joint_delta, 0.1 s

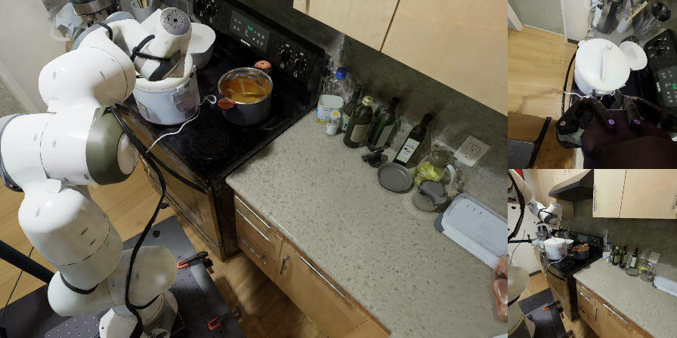R joints 71 6 -20 -113 40 145 95, 399 575 840, 6 63 -78, 95 21 24, 50. Camera 131 -335 1528, 32 48 -82, 83 -56 0

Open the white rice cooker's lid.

R502544502547512513544501
